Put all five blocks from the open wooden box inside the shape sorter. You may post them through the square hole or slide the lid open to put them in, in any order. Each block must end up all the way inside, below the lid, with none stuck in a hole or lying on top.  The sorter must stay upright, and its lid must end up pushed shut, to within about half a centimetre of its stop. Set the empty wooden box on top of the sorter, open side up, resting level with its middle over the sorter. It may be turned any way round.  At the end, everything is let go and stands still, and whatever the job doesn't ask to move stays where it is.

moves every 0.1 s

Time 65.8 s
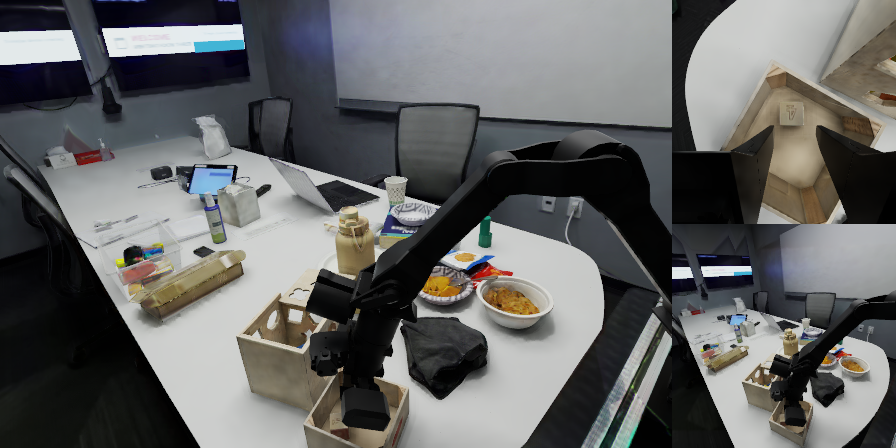C524 R491628353467594501498498600039

R495512499
R495510500
R496510500
R497509500
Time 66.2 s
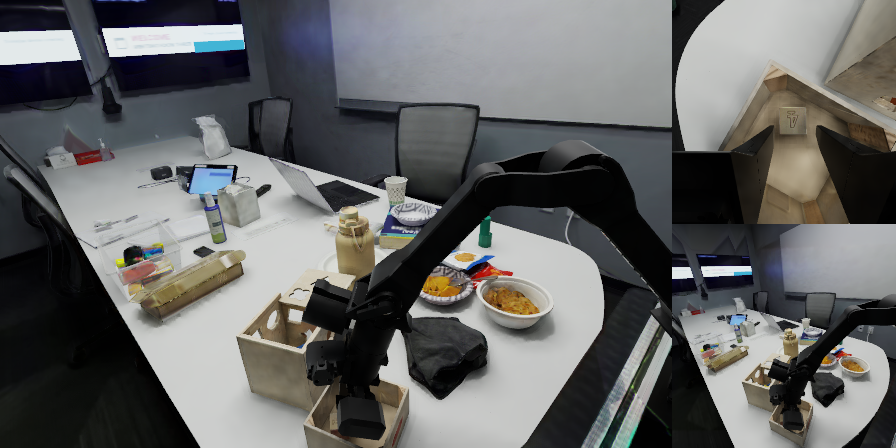C524 R489632353467594501497499600039

R498508499
R498507499
R498507500
R497506500
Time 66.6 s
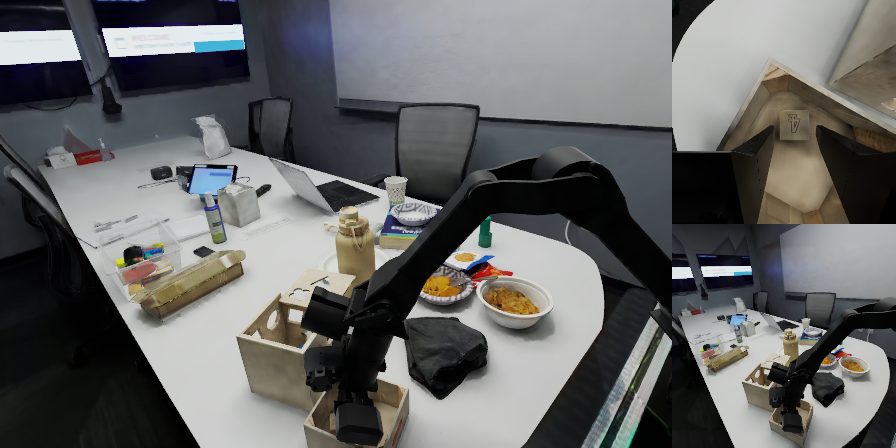C524 R488635353467594500497499600039

R498505500
R499504499
R498504500
R498504500
